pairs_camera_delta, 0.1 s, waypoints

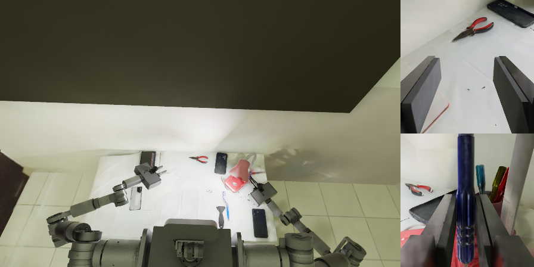R 323 294 1400, -52 -68 52, 85 -41 33, 11. L -231 223 1355, 64 -19 74, 66 63 -42, 32. Camera 1435, 2 -57 -82

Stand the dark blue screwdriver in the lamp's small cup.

R: position x=-34 y=-53 z=+19 rotation rx=+4.8 ry=-1.2 rz=+3.1 grip=-11 | L: position x=+0 y=+0 z=+1 rotation rx=-0.3 ry=+0.6 rz=-0.5 grip=-1
